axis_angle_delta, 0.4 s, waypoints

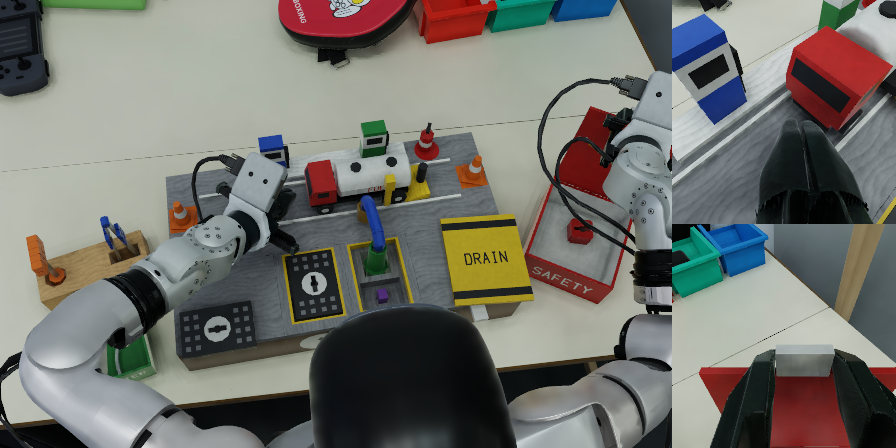R 380 -396 201, 75 -50 -42, -55 -84 1, 30. L 376 57 126, 66 -56 -50, -64 -77 0, 0. Camera -55 55 849, 46 -7 -88, -14 -99 0

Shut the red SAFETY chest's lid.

right position: -5.1 3.7 0.0; rotation: 0.87 0.30 0.40 1.5; gripper: 2.8
left position: 0.0 0.0 0.0; rotation: -0.42 0.45 0.79 0.1
